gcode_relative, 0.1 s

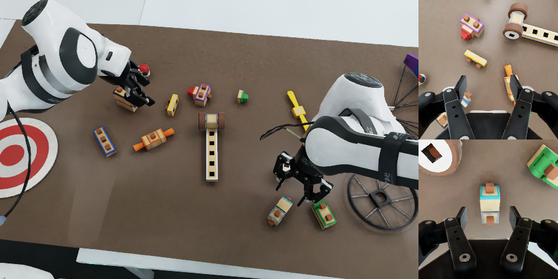R 300 -158 68, -32 21 -92, -58 -82 1, 60. L 525 233 141, 16 -45 -88, -93 -37 2, 69. Camera -7 8 859, 49 6 -87, 10 -99 -1

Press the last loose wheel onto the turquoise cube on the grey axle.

T1 G91 G1 X-1.9 Y0.3 Z-6.6 A-0.2 B0.2 C0.1 S60.8
T2 G91 G1 X0.0 Y0.0 Z0.0 A0.0 B0.0 C0.0 S68.7
